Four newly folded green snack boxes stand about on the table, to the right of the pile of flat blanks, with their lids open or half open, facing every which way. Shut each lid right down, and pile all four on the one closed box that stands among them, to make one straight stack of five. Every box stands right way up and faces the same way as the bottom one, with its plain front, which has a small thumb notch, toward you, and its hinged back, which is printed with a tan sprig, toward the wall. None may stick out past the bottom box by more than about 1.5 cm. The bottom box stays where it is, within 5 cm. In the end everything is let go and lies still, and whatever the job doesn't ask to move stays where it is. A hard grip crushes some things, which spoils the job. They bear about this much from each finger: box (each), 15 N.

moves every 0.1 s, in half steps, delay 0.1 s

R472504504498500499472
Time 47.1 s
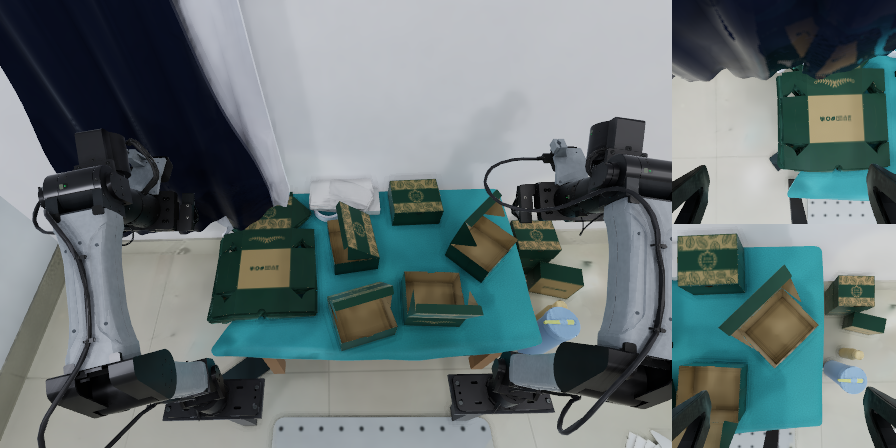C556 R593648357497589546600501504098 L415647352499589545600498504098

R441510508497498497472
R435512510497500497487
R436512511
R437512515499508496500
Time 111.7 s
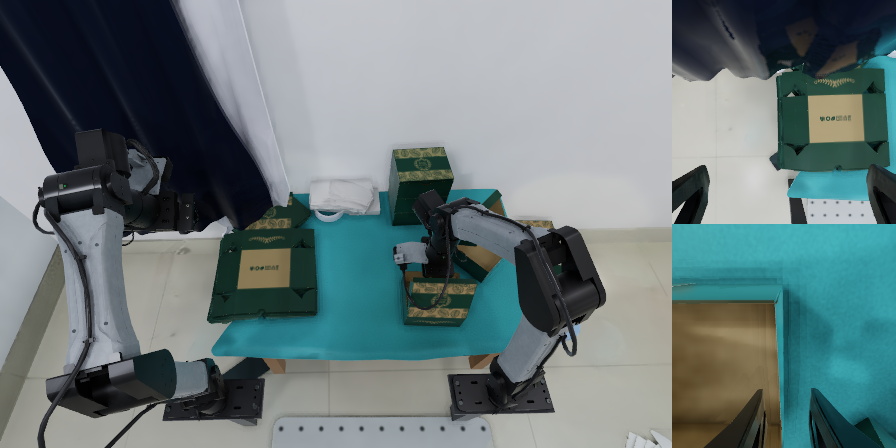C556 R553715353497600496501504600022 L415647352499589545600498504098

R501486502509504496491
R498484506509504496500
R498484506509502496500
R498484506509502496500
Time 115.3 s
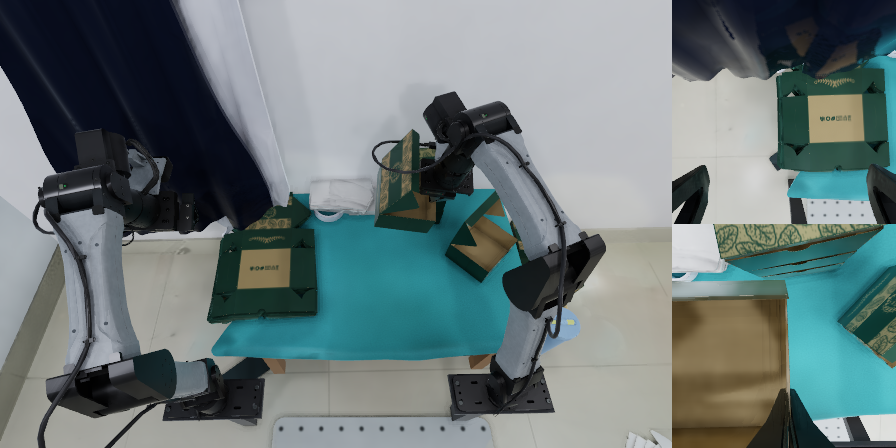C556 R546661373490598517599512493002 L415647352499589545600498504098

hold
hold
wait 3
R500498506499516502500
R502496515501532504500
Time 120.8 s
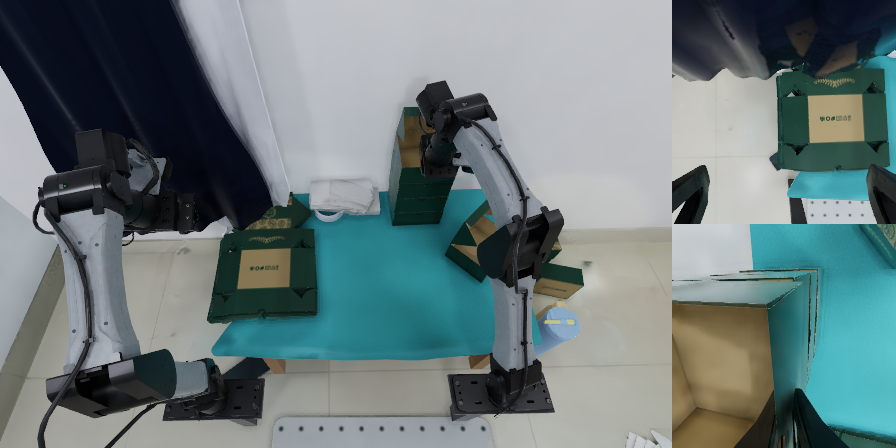C556 R549670398500595530504530405010 L415647352499589545600498504098

R503488505
R502472501508498502517
R503458497512498503517
R502426486519496506507
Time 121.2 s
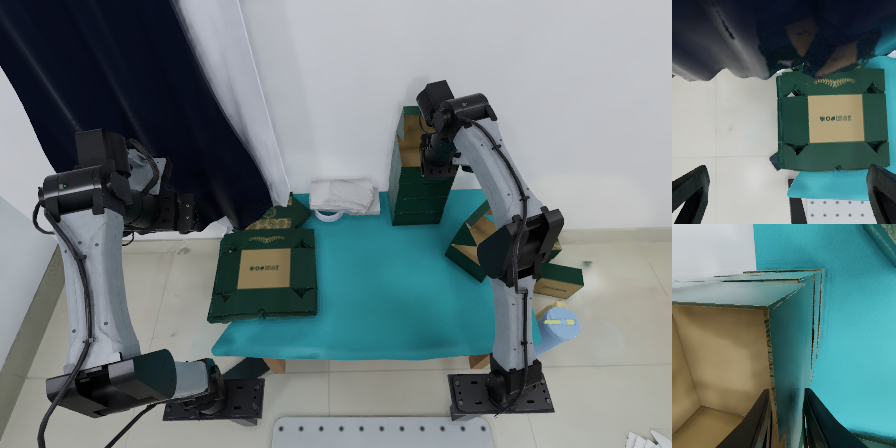C556 R549670399500595531504531405022 L415647352499589545600498504098

R500394477525494507500
R501374473531494507500
R500370477536494504500
R501370490543496502500
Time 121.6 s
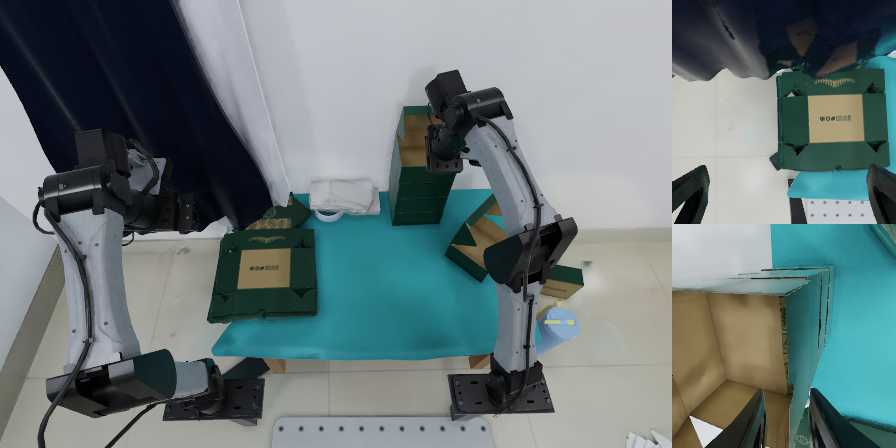C556 R550659397497592540503540409029 L415647352499589545600498504098

R499368502549496502500
R496366513554496501477
R496366513554494501477
R496378522550496500491
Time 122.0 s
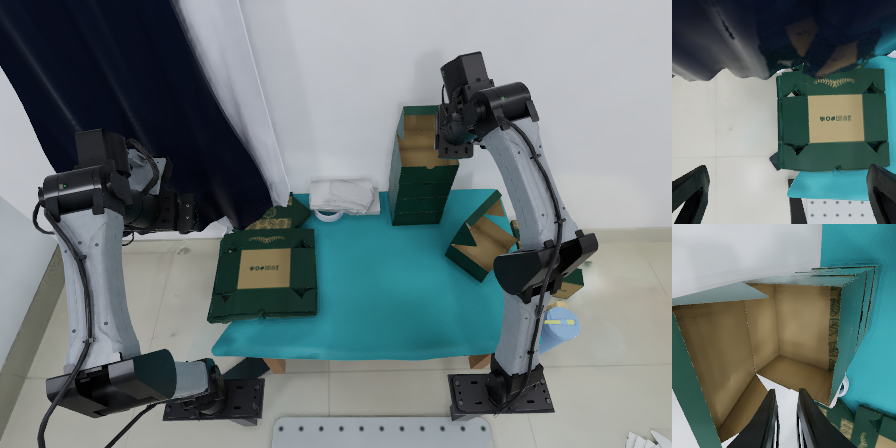C556 R551641400496579561500561421009 L415647352499589545600498504098

R496390528549496497500
R491418545545494496500
R488444555537494494500
R490474541523494492500
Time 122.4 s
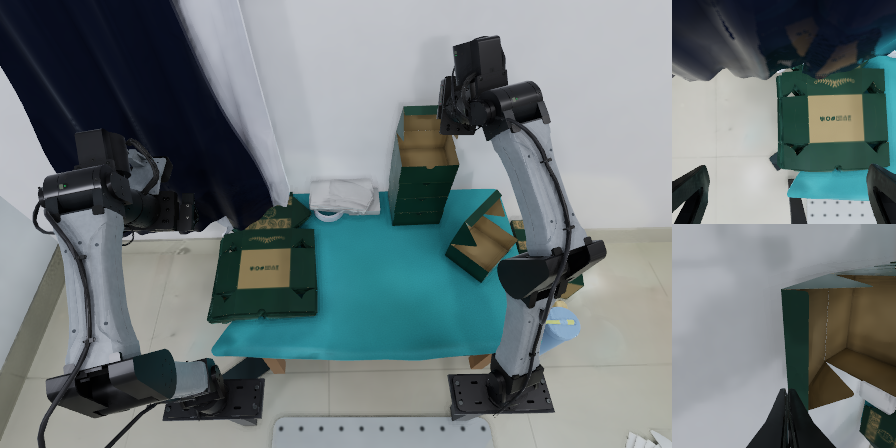C556 R550626409495559581498581441002 L415647352499589545600498504098

R493502546513496491500
R491526552507496492500
R488534555504494493500
R492542550498496491500
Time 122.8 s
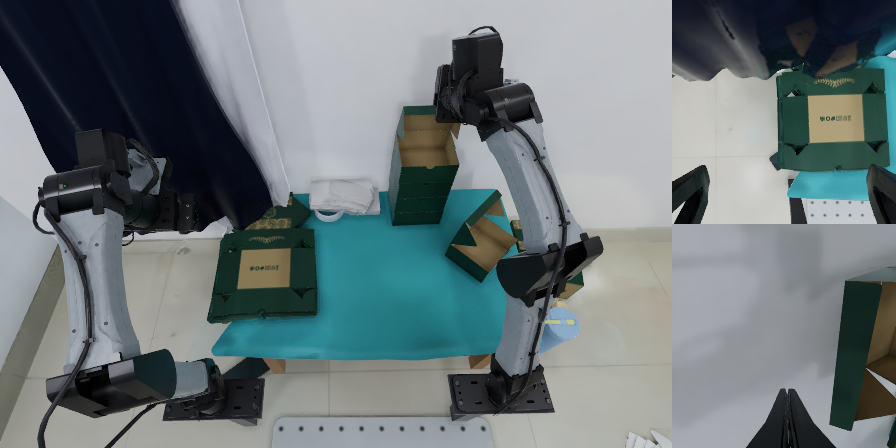C556 R548623417495548587499587451002 L415647352499589545600498504098

R495544540496496493500
R493532531497496495500
R495520524499494496500
R494520519499494496500
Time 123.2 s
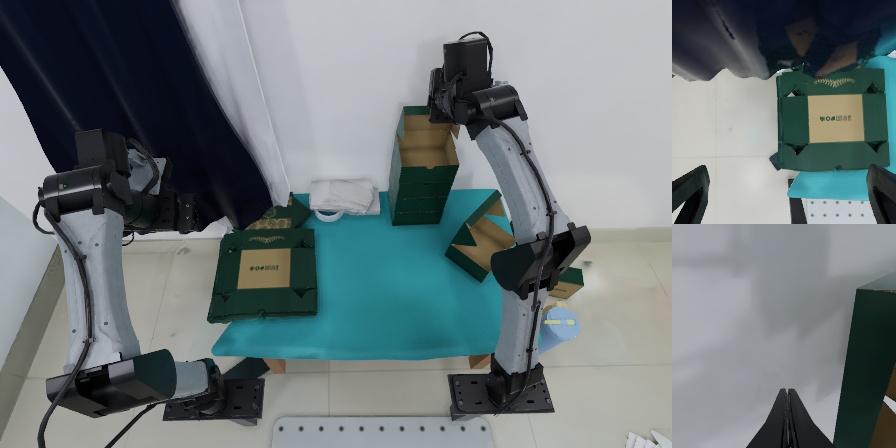C556 R548629422496550587501587450002 L415647352499589545600498504098

R494522521499494496500
R492526519497494497500
R490530520495494496500
R490532520495494496500
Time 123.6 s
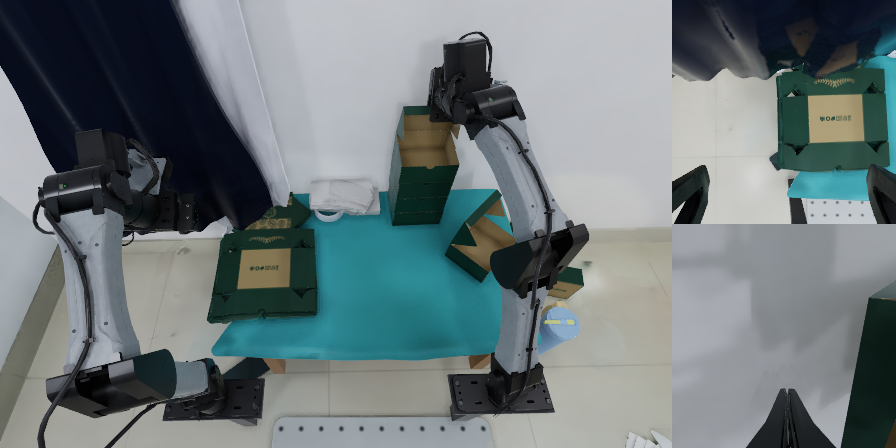C556 R548629424496549587501587451002 L415647352499589545600498504098

R489524516497494497500
R491512510499494498500
R493506508499494498500
R492508506499494498500
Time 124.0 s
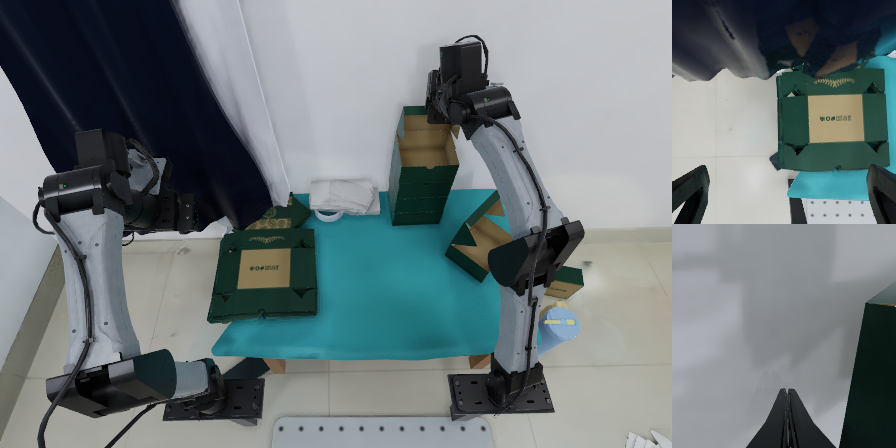C556 R548632426497550586501586450002 L415647352499589545600498505098

R492506506499494498500
R492504506499494498500
R492504506501494498500
R495502503
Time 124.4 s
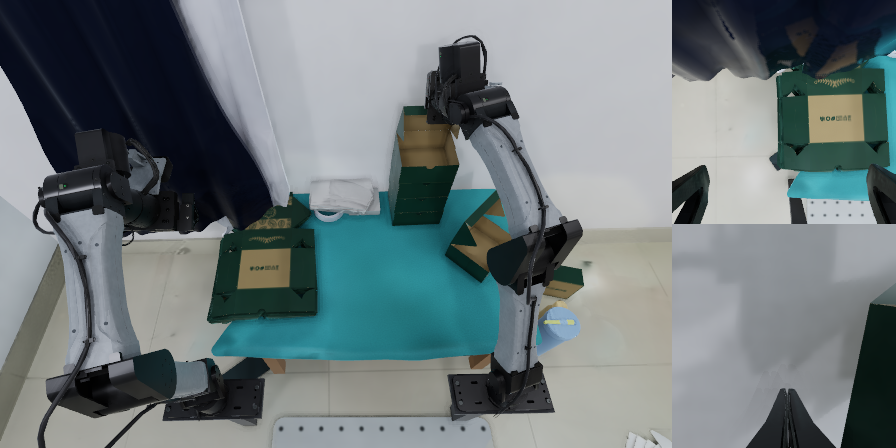C556 R548633426497551586502586449002 L415647352499589545600498505098

R498498499
hold
hold
hold
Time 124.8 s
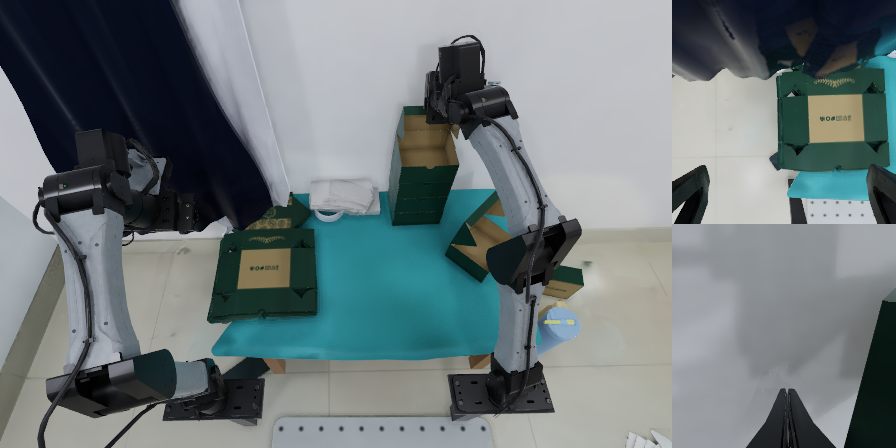C556 R547634427495551586504586449002 L415647352499589545600498505098

R501496498
R501492496
R501492496
R501492496
R501502475489500501500
R503512455479502500500
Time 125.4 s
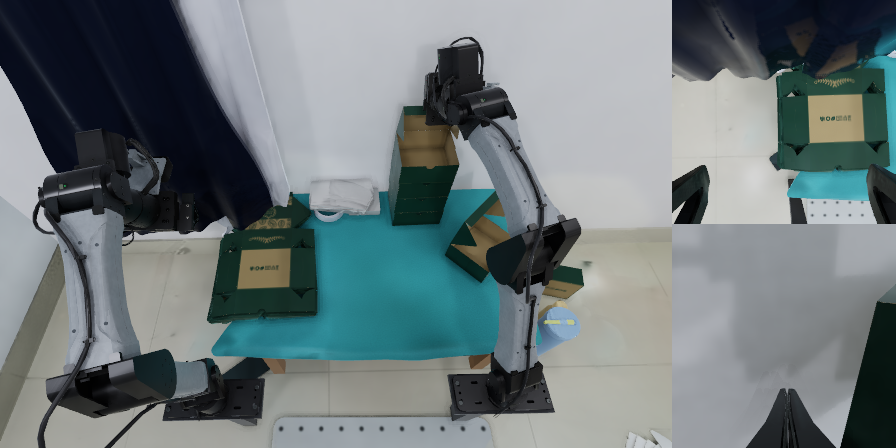C556 R547636427495553585504585447002 L415647352499589545600498505098

R501514440474502503500
R497512439474502505500
R496522434471502506500
R493524438471502506500
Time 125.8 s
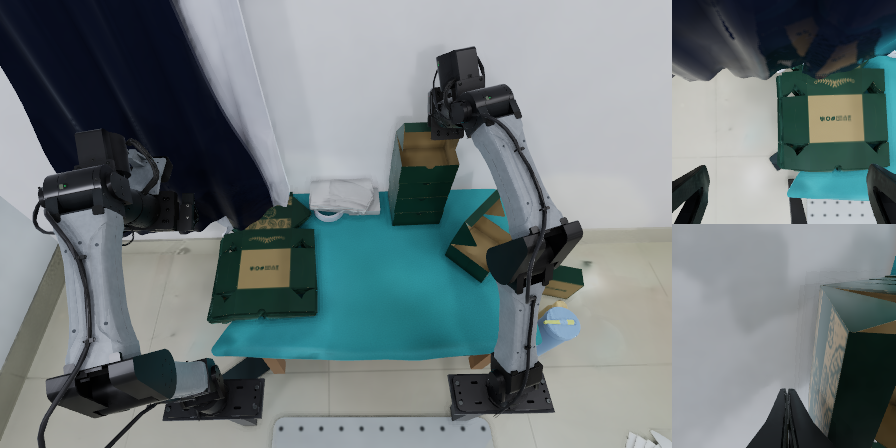C556 R550643416498569572507572431002 L415647352499589545600498505098

R489524451476502505500
R487530459477502506500
R485546464476502505500
R485556464474502505500
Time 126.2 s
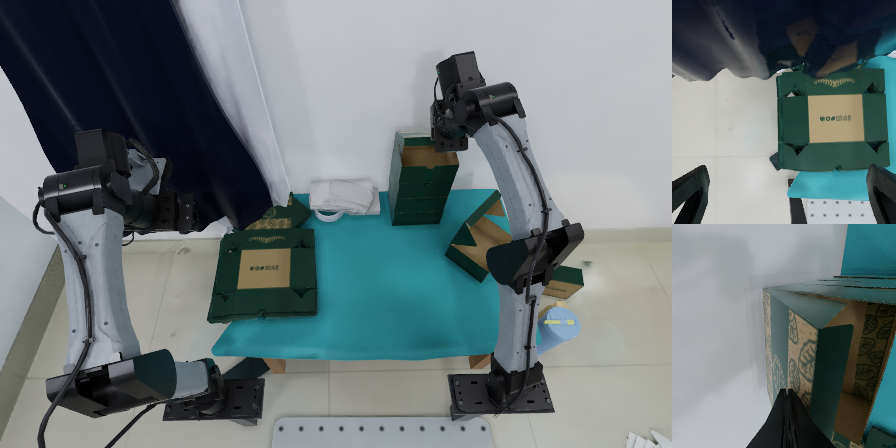C556 R551647409499579562506562422002 L415647352499589545600498505098

R486566471474502503500
R486566477476502503500
R486558483480500503500
R488548492486502504500
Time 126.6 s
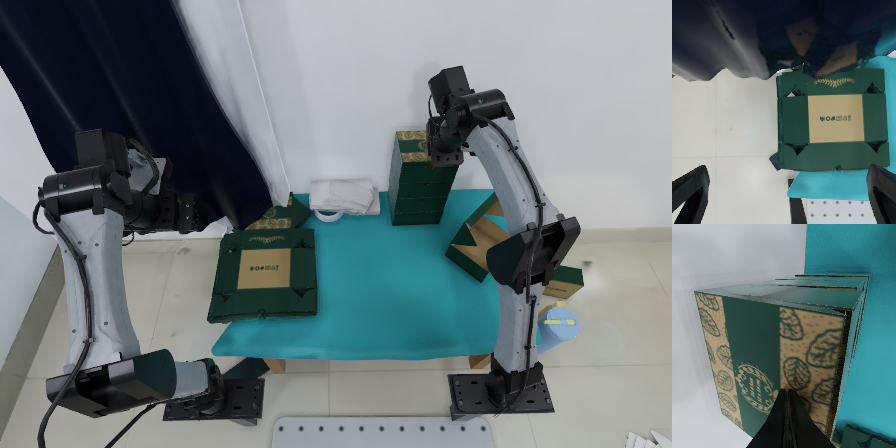C556 R551660404499588548506548412002 L415647352499589545600498505098

R488530497493502504500
R491526495493502502500
R491494481493502502500
R493462467
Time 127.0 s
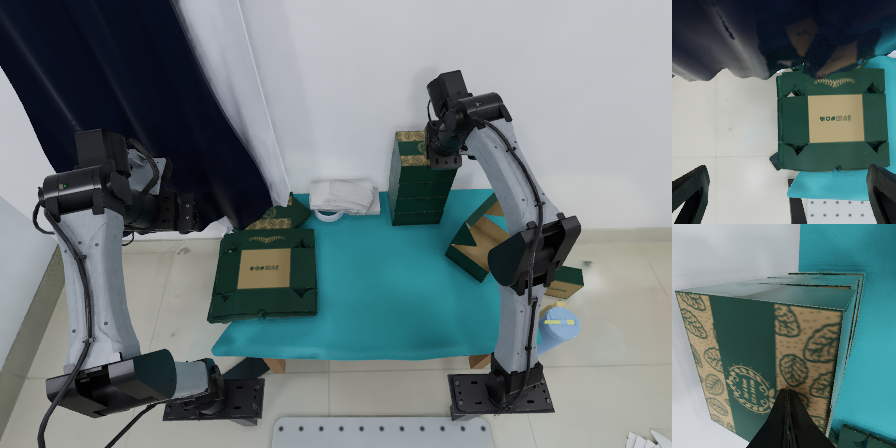C556 R550661404498588547506547412002 L415647352499589545600498505098

R491424458508502502500
R487402467524502505500
R487430471518502503500
R495448480514504502500
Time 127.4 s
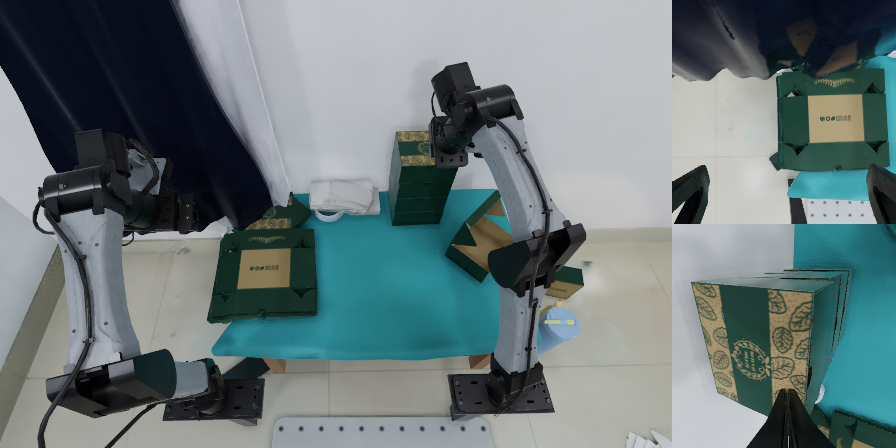C556 R550652398497588548506548412002 L415647352499589545600498505098

R501470490508504500500
R499484496505504497500
R497486495
R497486495
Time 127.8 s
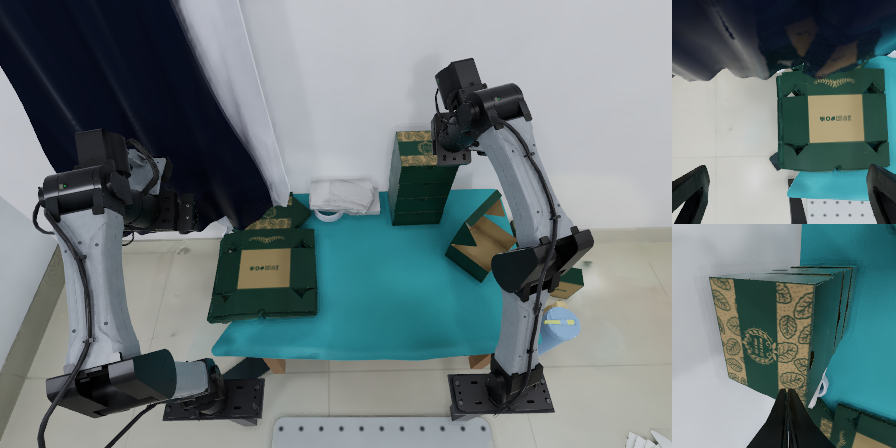C556 R550649396496586551505551414002 L415647352499589545600498505098

R497488497
R501490498
R500494500
hold
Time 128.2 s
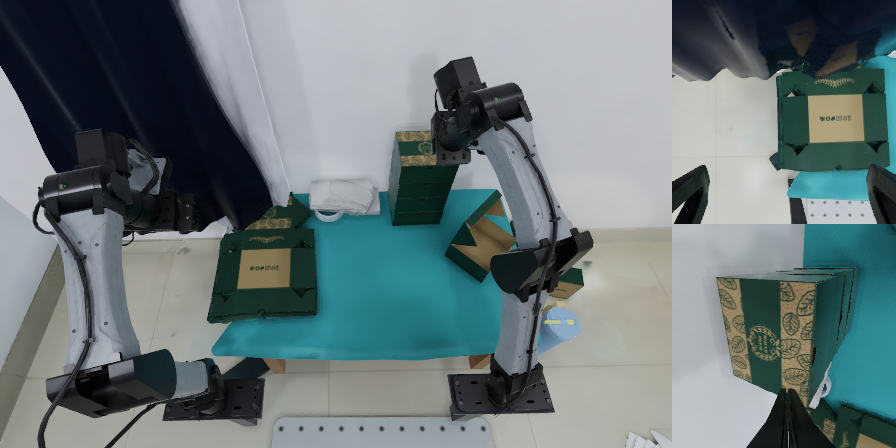C556 R550647396498585552505552415002 L415647352499589545600498505098

hold
hold
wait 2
R526516491494486498540
R549528481490472497540
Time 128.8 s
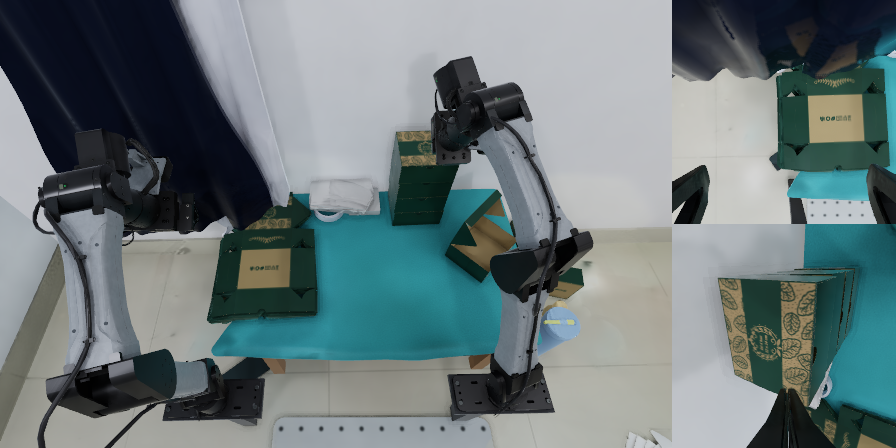C556 R550647396498585552505552415013 L415647352499589545600498505098

R544526479490472497532
R553524476490466497514
R551532473490458499506
R542532477490462499500
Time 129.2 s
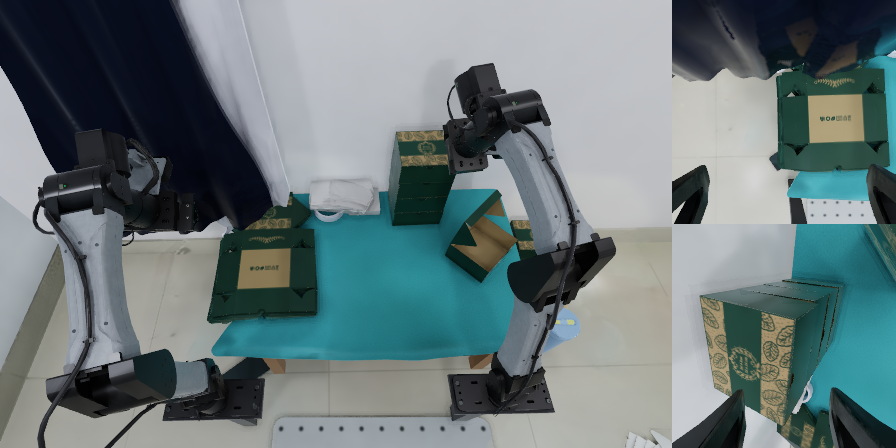C556 R557650393495587548513549414055 L415647352499589545600498505098

R545536475490460499500
R546540472492454500500
R541536472492460500500
R544538471494458500500
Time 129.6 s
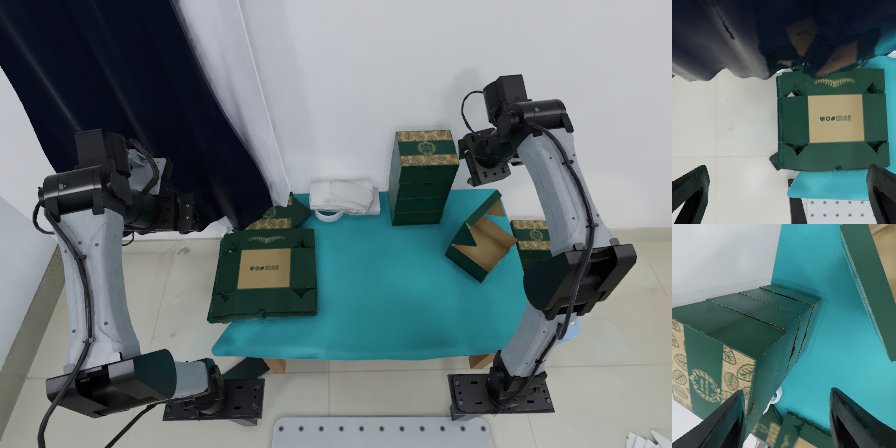C556 R567657389489591540529541414055 L415647352499589545600498505098

R542544469496454501500
R539542472496458501500
R534546475496456501500
R528548477498456501500
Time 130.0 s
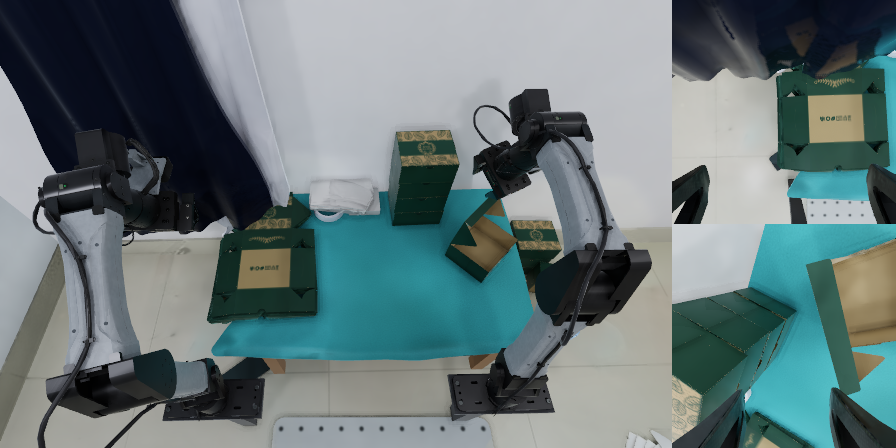C556 R576664384485593533543537418055 L415647352499589545600498505098

R528548477499460502500
R518534482501468504500
R508528488501472504500
R502528492501476504500
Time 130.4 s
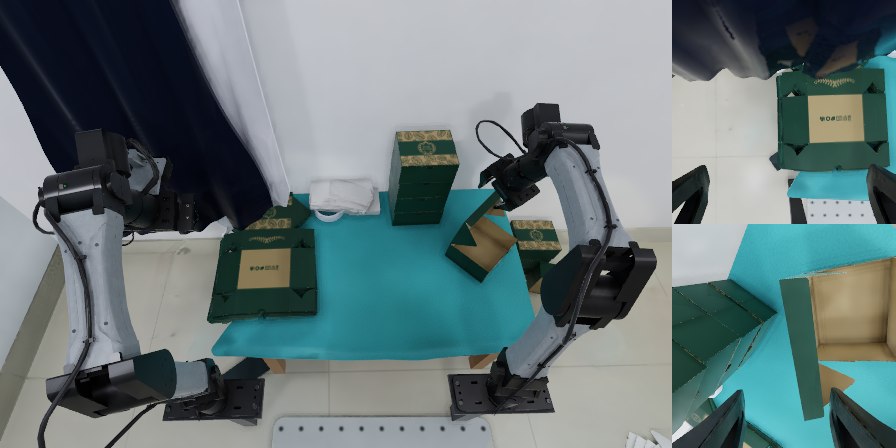C556 R581671381481594528556534424055 L415647352499589545600498505098

R502530492501480504500
R502530492501482504500
R502528494500484506500
R502524494500486506500
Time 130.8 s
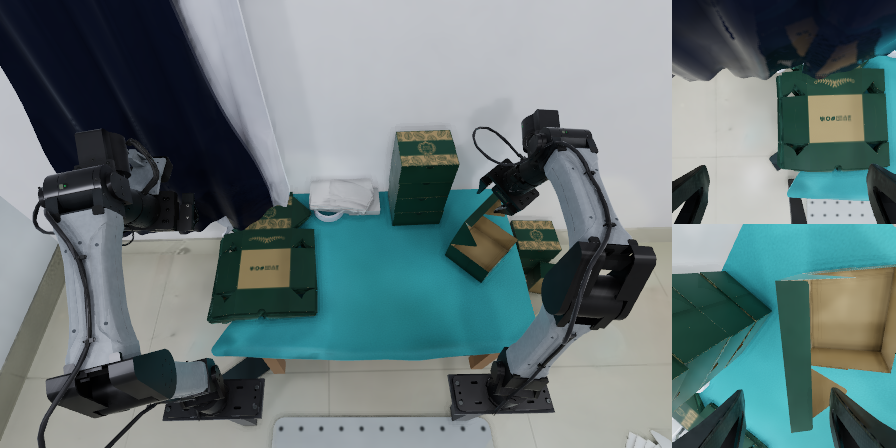C556 R582675381479594526562533429055 L415647352499589545600498505098

R502524494498488506500
R502526494498488506500
R501526496498490506500
R501524496498492506500
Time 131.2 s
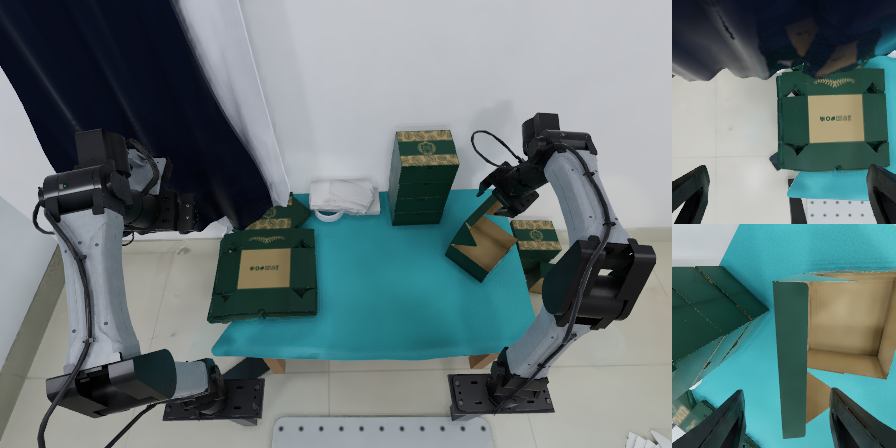C556 R582676380478594525566533432055 L415647352499589545600498505098

R499520496498494506500
R499516496498496506500
R499516496498496506500
R499514498498496506500
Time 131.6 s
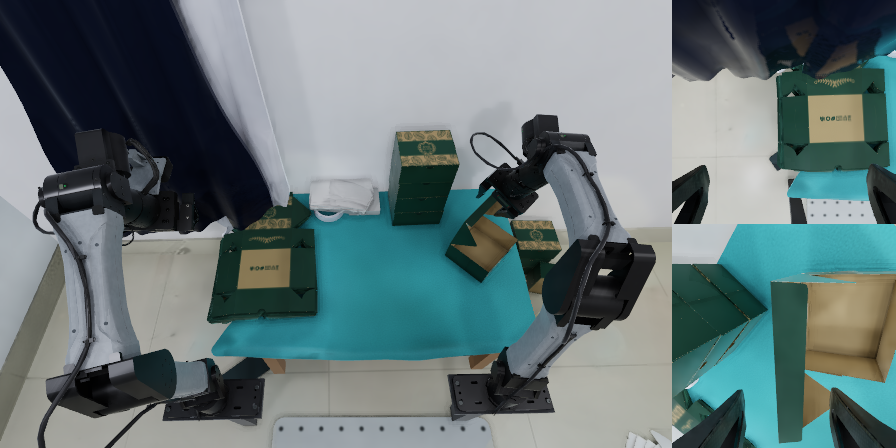C556 R582677380478594525567533434055 L415647352499589545600498505098

R499514498498496508500
R501510498498498506500
R499508498
R498506499
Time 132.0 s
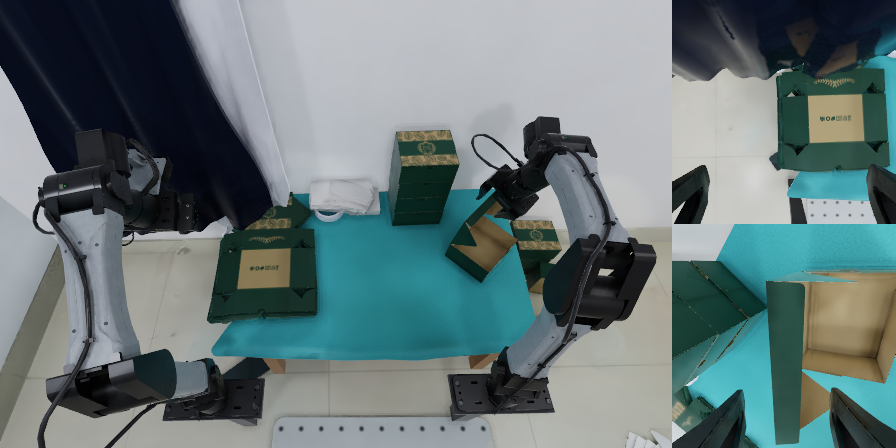C556 R582678380476594524567534434055 L415647352499589545600498505098

R498504499
hold
hold
hold
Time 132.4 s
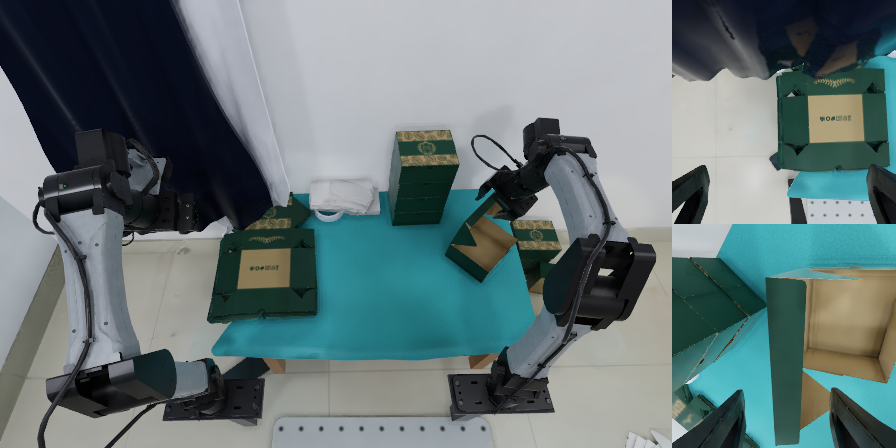C556 R582679380475594524567535434055 L415647352499589545600498505098

hold
R499528504
R495554509
R501542496502500501500
R506520485506500500500
R521504471507500498500
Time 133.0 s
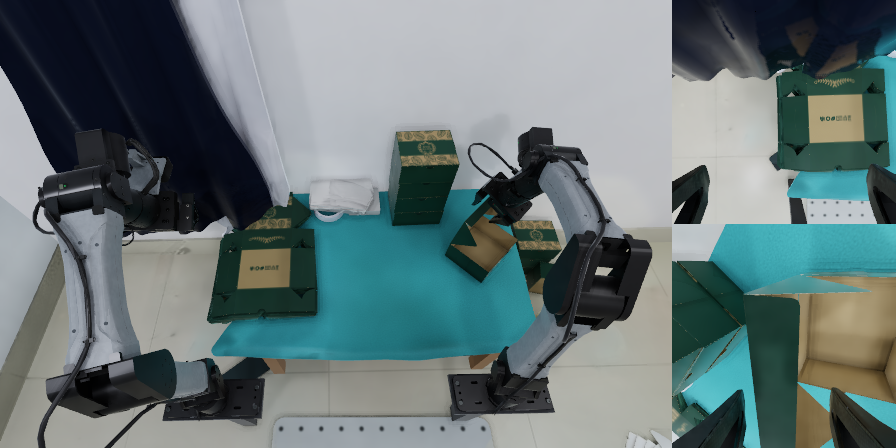C556 R582686381475594525567535435055 L415647352499589545600498505098

R535492458507500498500
R538488461507500498500
R535496466507498498500
R518496480507496498500
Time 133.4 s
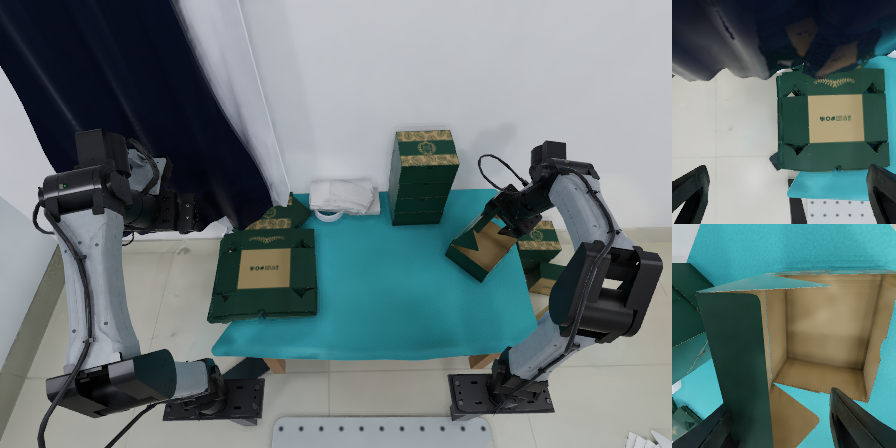C556 R588689375476594526566535433055 L415647352499589545600498505098

R507490490507496498500
R502454492507496498500
R506422487506496500500
R518402482506498495500
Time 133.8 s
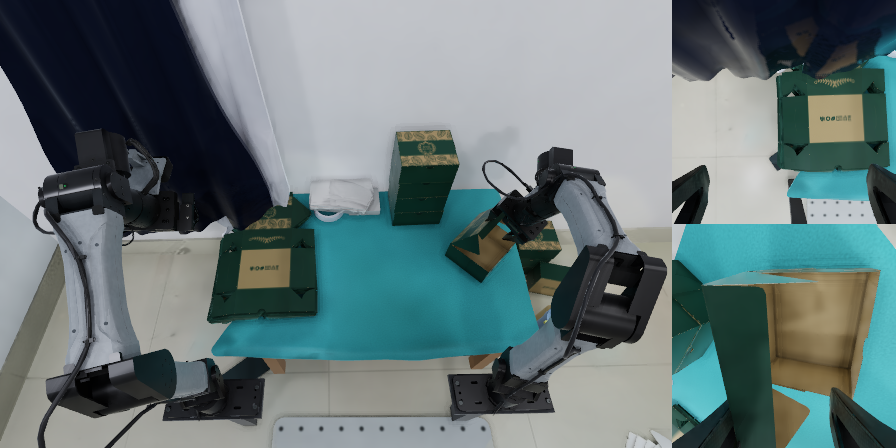C556 R590690372476594525566535434055 L415647352499589545600498505098

R529394486510500493500
R537448481498500491500
R545500480485500487500
R533516487484498489500
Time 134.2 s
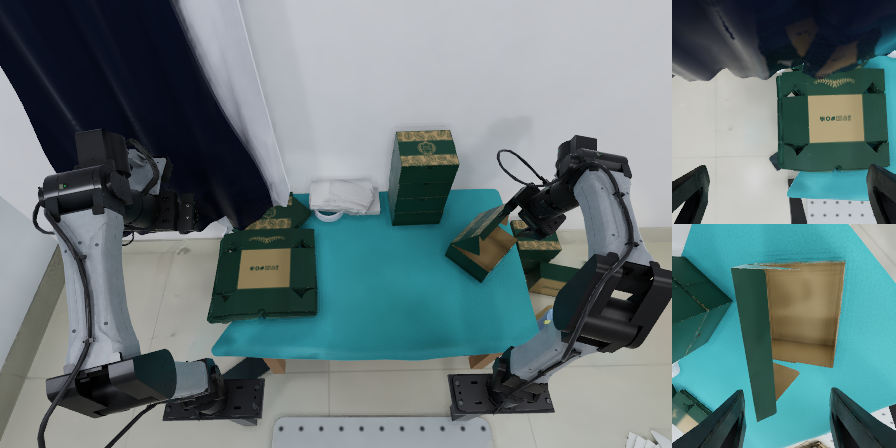C556 R593679367475594522566533432055 L415647352499589545600498505098

R531540492487498486475
R529554492492498485475
R530568484490498485488
R523568480489498486500
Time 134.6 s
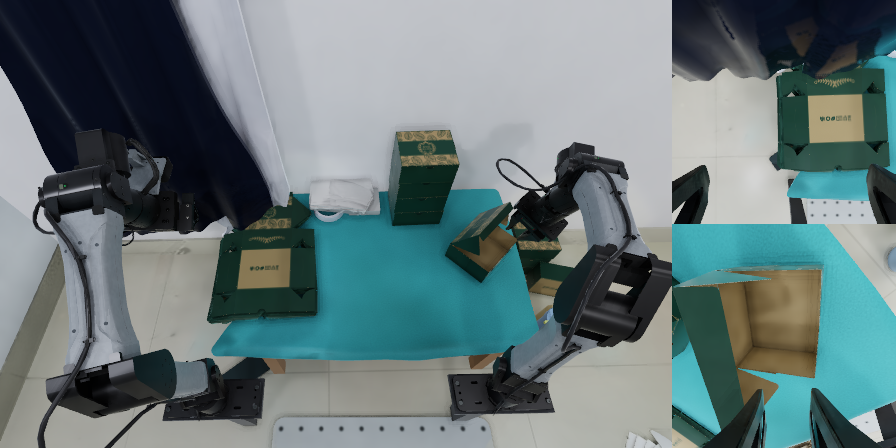C556 R597685366478596516567526431030 L415647352499589545600498505098

R517558486493498490500
R512548489496498491500
R509538490496500493500
R509530490496500493500
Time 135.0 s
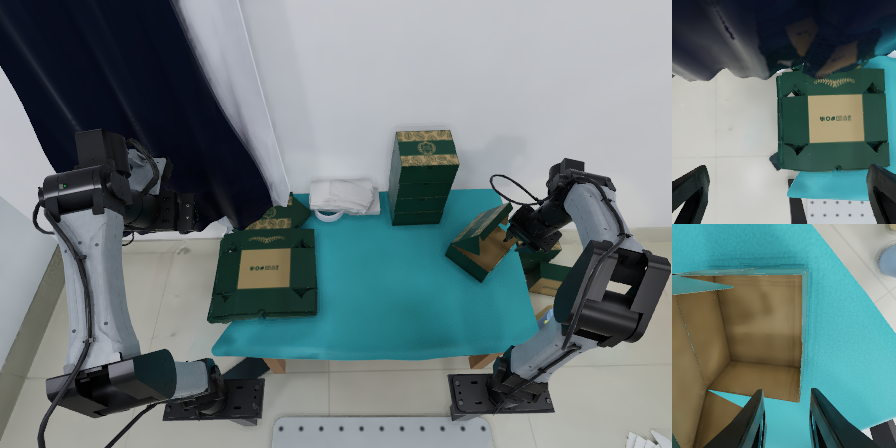C556 R599696364482598513569522431030 L415647352499589545600498505098

R508524494498500493500
R508522494498500493500
R506520493498500493500
R506518493498500493500
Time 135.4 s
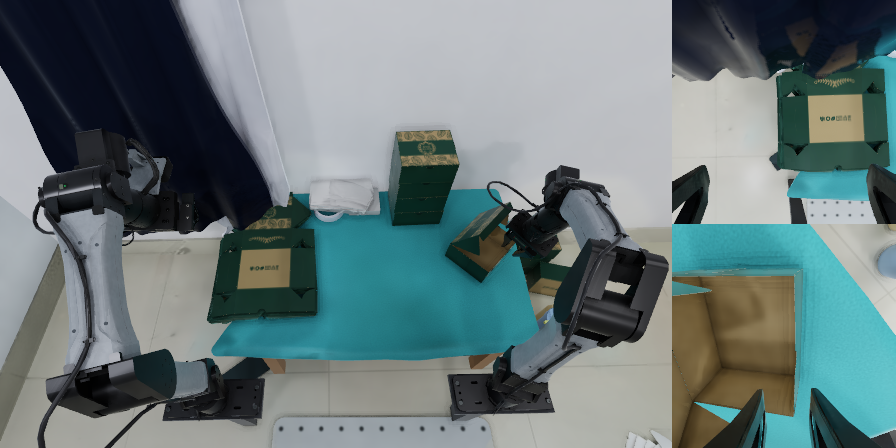C556 R599700363483598513569521431030 L415647352499589545600498505098

R506516495498500493500
R506512495498498493500
R505506497498498493500
R505504497497500495500
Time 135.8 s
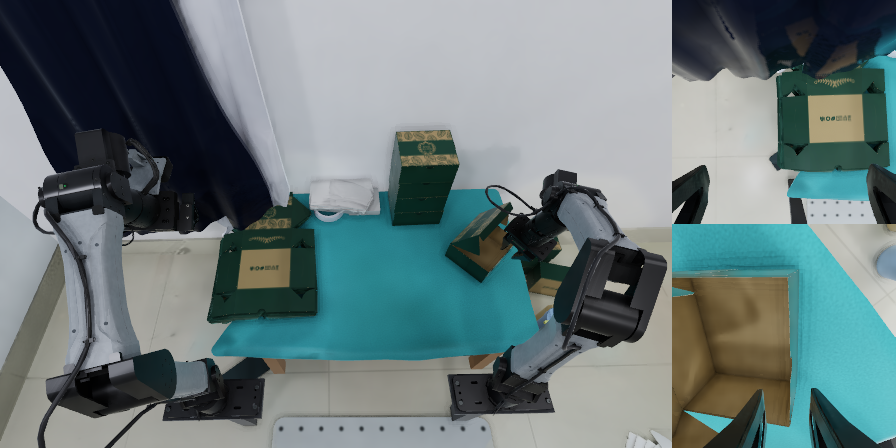C556 R599702363484598513569520431030 L415647352499589545600498505098

R504502499
R504502499
R504502499
R504502499
hold
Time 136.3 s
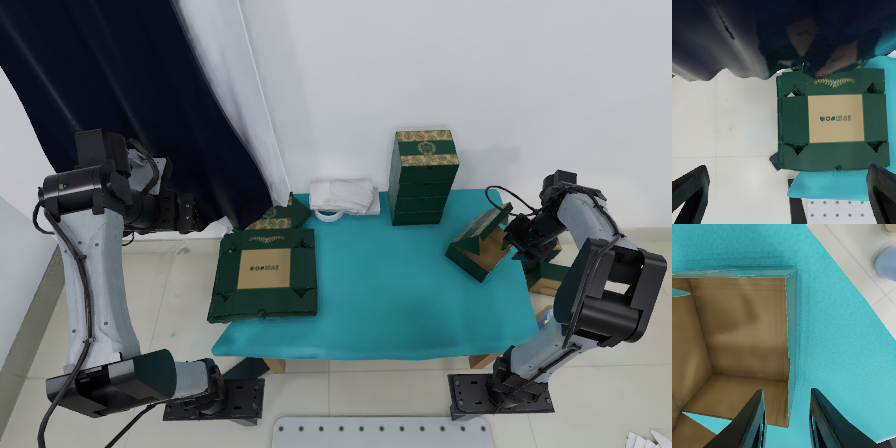C556 R599703362485598513570520431030 L415647352499589545600498505098

hold
hold
hold
hold
